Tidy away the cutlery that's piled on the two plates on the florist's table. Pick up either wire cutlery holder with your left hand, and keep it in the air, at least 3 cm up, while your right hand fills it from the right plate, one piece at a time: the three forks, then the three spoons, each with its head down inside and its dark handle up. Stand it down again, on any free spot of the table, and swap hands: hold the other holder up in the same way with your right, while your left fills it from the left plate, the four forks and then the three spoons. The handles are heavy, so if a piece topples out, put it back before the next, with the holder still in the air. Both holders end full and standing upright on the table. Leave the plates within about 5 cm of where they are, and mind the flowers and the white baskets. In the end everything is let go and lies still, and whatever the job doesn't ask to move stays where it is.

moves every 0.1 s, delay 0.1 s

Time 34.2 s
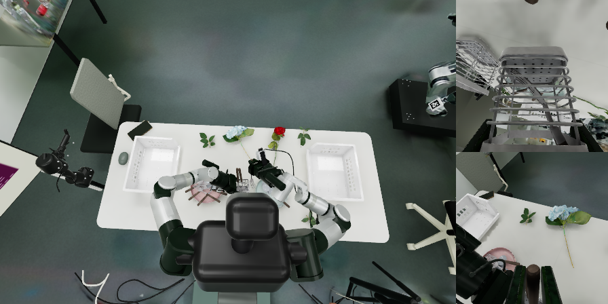C570 R531772339449555567586525545013e616753265 L520824316572568486495526596077e435742294

R480509505506500505490e478526487
R491511501501500503490
R499507501
R500503499
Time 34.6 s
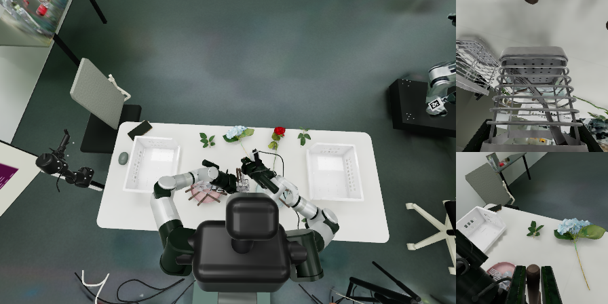C570 R523775342446545571584527547013e608762262 L520824316572568486495526596077e435742294

hold
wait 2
R500503499
R500506498
R502515494
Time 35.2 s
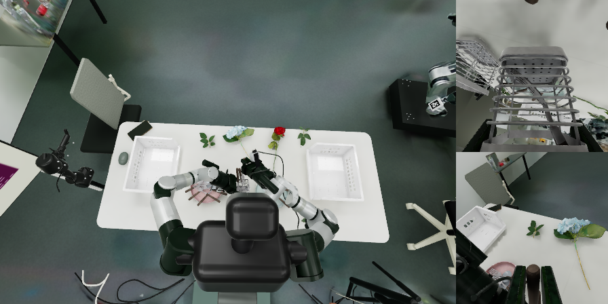C570 R523776341446545571584527547013e608762260 L520824316572568486495526596077e435742294

R504522492
R505530489
R505533488
R505534487
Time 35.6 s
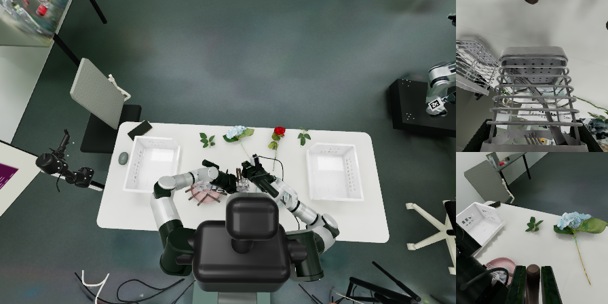C570 R525784338446545571584526548013e608765254 L520824316572568486495526596077e435742294

R505533488
R504526490e496507480
R504520492e496506484
R502511496
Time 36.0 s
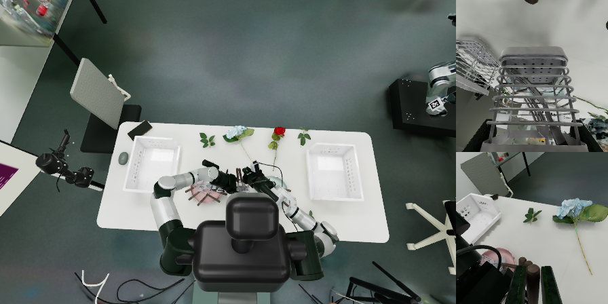C570 R526796334446545571584526548013e607767247 L520824316572568486495526596077e435742294

R502506498
R501502500501500500514
R501502500501500500513
R501502500500500500511
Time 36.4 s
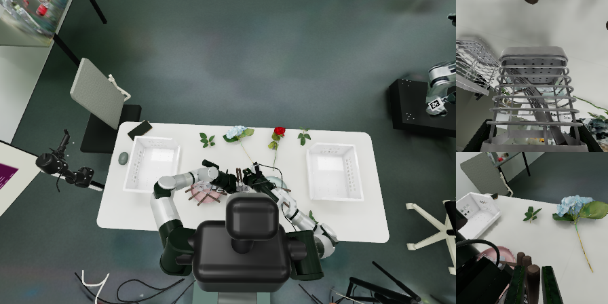C570 R527798333446545571584526548019e607768245 L520824316572568486495526596077e435742294

hold
hold
hold
R503497497
R505494494
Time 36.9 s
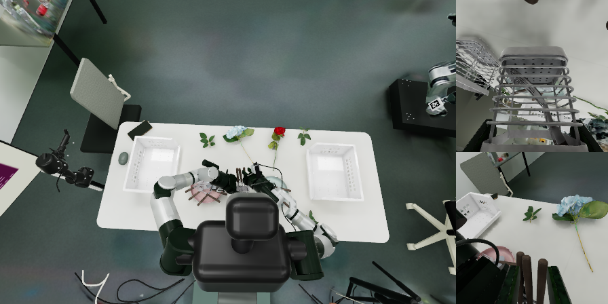C570 R527798333446545571584526548026e607767244 L520824316572568486495526596077e435742294

R511493489496503502500
R516494485492506505500
R520504485484513509500
R521514486478518513500
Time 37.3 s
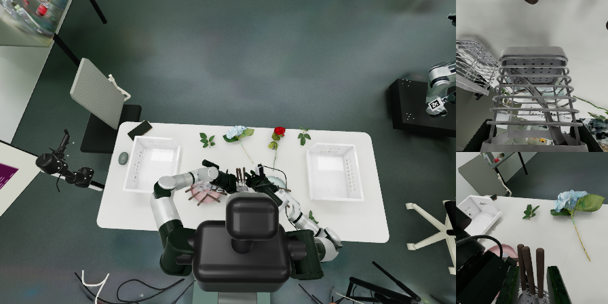C570 R532796329448548570585535539026e609766239 L520824316572568486495526596077e435742294

R519521488474523517500
R519527489471527518500
R518528488471529518500
R518528486471530517500e464515479
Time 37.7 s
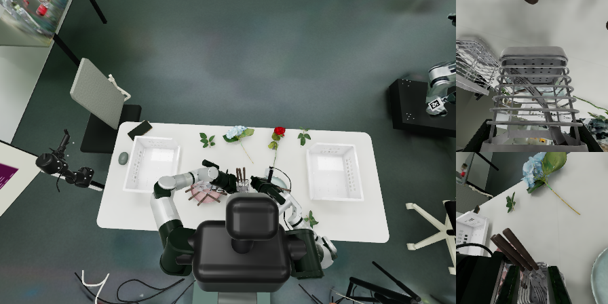C570 R540805323458564565578561490026e603770231 L520824316572568486495526596077e435742294

R518526484473532516500e462514480
R518525484474534516500
R519524482475535514500
R520523480475536513500
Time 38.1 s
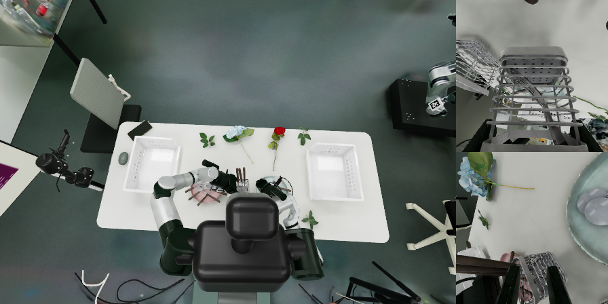C570 R548816317470579553544561434026e589775224 L520824316572568486495526596077e435742294

R519521478477537511500e481503494
R519520478478538510500e487502497
R519519476479537508500
R519518475479538506500
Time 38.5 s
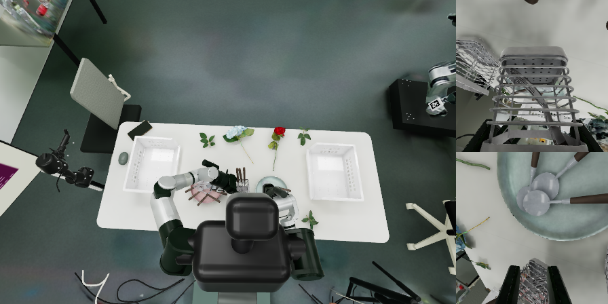C570 R556825308481591538490536407026e580777222 L520824316572568486495526596077e435742294

R518516473480540505500
R518513473482541503500e488501499
R517511471483541501500e496500499
R520511470483540498500
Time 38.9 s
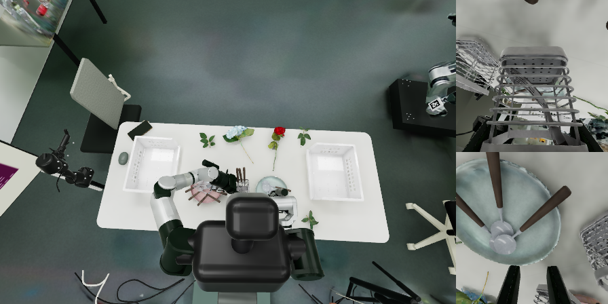C570 R564831296492598518435509424026e571777221 L520824316572568486495526596077e435742294

R516508473485536498500
R514506476488532498500e503500502
R510503485492522498500e508500501
R507502490495513498500
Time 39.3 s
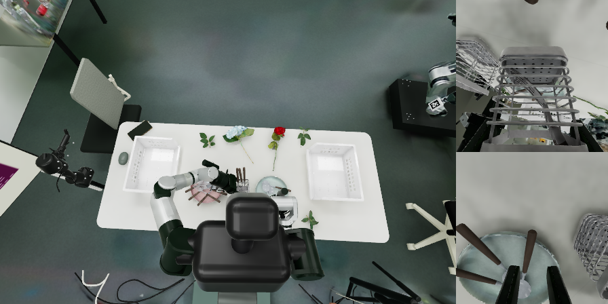C570 R570834285499600500406500465026e570777221 L520824316572568486495526596077e435742294

R503501496498505499500
Re505500501
Re506500501
hold
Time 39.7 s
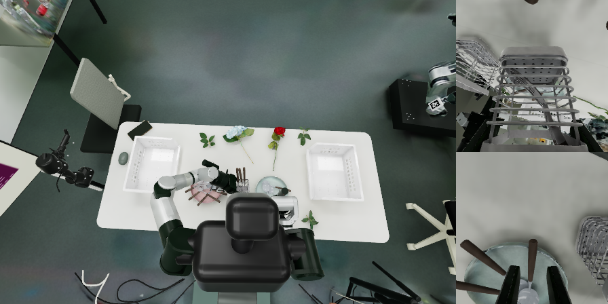C570 R571835284501600497404500472026e572777221 L520824316572568486495526596077e435742294

hold
hold
R500504500500501500500
R500508500
R500517500500503500500e514499501
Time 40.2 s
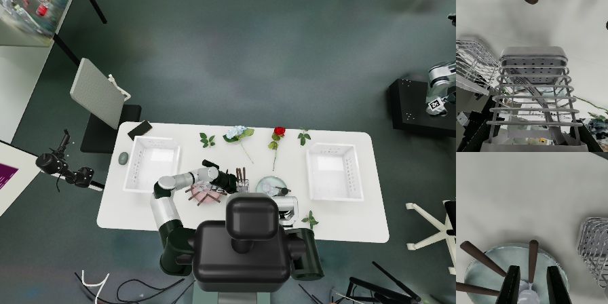C570 R572835284501600497404500472026e572777221 L520824316572568486495526596077e435742294

R500525499499504500500e517499501
R502526498499502499500
R500523500500502499500
R500514500e515499504
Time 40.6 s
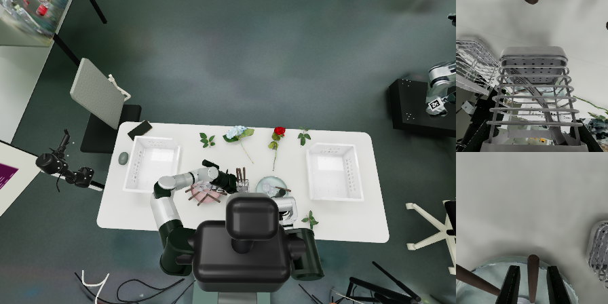C570 R572845283501600497403500477026e577777222 L520824316572568486495526596077e435742294

R499507500e521498504
R503503501500499499474
R501501501500500500474
R500495500500500500487e517497502
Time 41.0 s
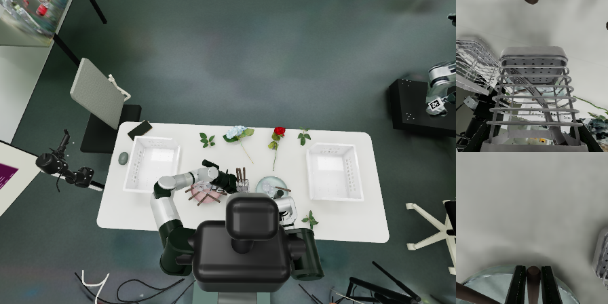C570 R571848283501600496403500478014e582776222 L520824316572568486495526596077e435742294

R501490498500500500487e523495501
R507477500502495500487
R508468502503493500490
R514460512507484500490
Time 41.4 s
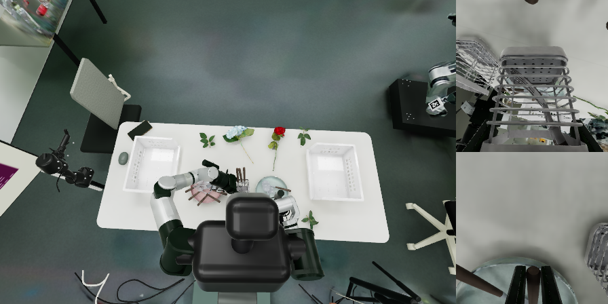C570 R572842283500600497403500475013e589774223 L520824316572568486495526596077e435742294

R518454522510476500490e541485507
R523453534513468498490e550480516
R522453543516462497490
R517453546517461496490
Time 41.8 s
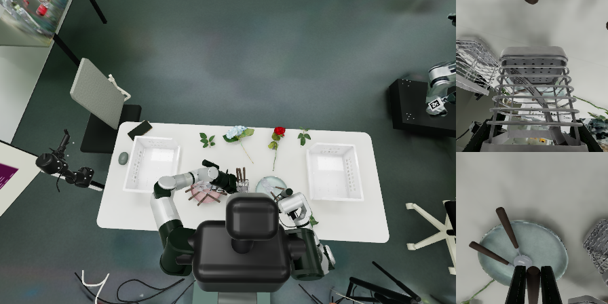C570 R579824292498599511421506439013e604769226 L520824316572568486495526596077e435742294

R512454544517461495490
R504456542518461493490
R500456540518461492490
R492459536518462491490
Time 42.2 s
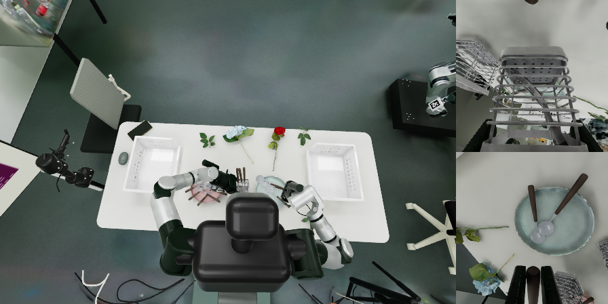C570 R582806310492594533468529410013e618759234 L520824316572568486495526596077e435742294

R488461536519463489490
R479464532519463488490
R475465529519463487490
R468468526520464485490
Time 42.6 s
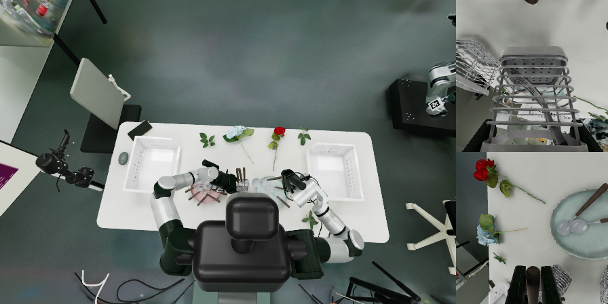C570 R576791324484585550525553419013e625750243 L520824316572568486495526596077e435742294

R464471525521465485490
R456474521521465484490
R454476519521466483490e490502530
R445479516522467482490e483509531
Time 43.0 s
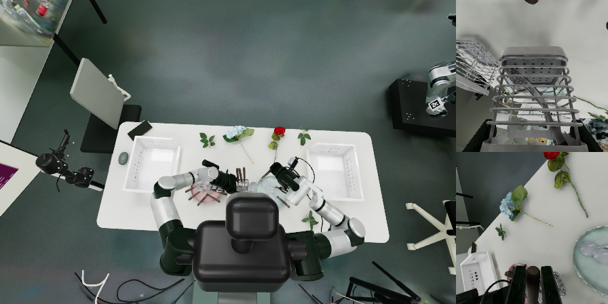C570 R563781332475574562567560455013e626746252 L520824316572568486495526596077e435742294

R441482515523469483490
R436489511523469483490
R437493510523471483490
R447501505517478487490
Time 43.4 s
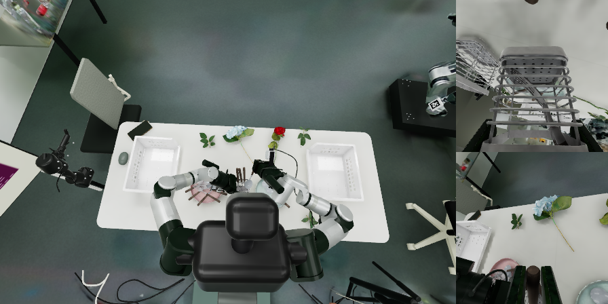C570 R541775339463561570590542511013e619749265 L520824316572568486495526596077e435742294

R459507503513484490490e476514514
R477510501507491494490e485512504
R488509500503497498490
R496504501
